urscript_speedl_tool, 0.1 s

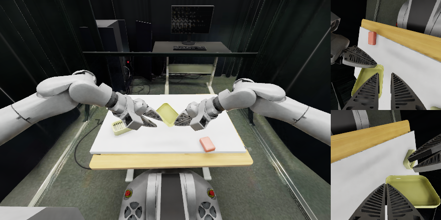R 56 495 463, -58 75 32, -69 -66 30, 1. L -38 456 433, 58 75 31, -70 66 -29, 32. Base. Camera 604, 0 66 75, 100 0 0

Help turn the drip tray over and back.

speedl(in_tool([0.021, -0.008, -0.005, 0.09, 0.05, -0.15]), a=5) # right
rq_move(255) # right
speedl(in_tool([-0.005, -0.013, 0.008, 0.01, -0.02, 0.04]), a=5) # left
rq_move(188) # left
set_base([0.000, 0.000, 0.00])
